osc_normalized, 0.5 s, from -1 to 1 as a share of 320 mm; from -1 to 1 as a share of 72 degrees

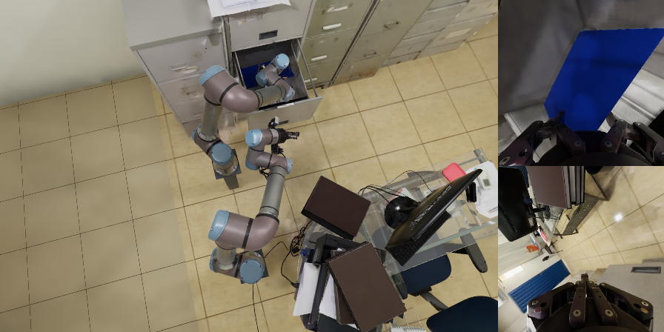R 404 290 1042, 82 7 -57, -52 52 -67, 1. L 379 770 829, -18 30 -94, 50 -79 -35, 87. Camera 39 -107 2306, 6 23 -97, 97 -26 0

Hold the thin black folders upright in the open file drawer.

[-0.002, 0.000, 0.002, 0.000, 0.000, 0.000, 1.00, 0.069, 0.149, 0.139, 0.059, 0.031, -0.274, -0.15]
